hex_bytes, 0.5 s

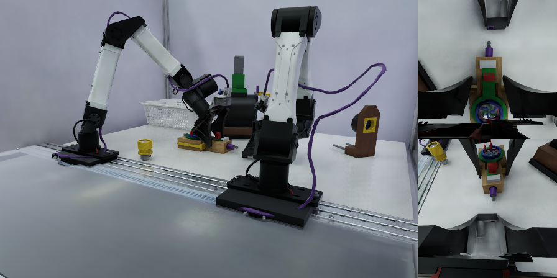R 130 261 928, -82 30 49, 53 6 85, 46. L 25 249 1015, 62 70 -35, -50 1 -86, 77. Camera 284, 0 23 97, 100 0 0

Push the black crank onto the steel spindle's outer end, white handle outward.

7D57F78A57C77F9824FF17F780A7FF7F97F87FD1CD
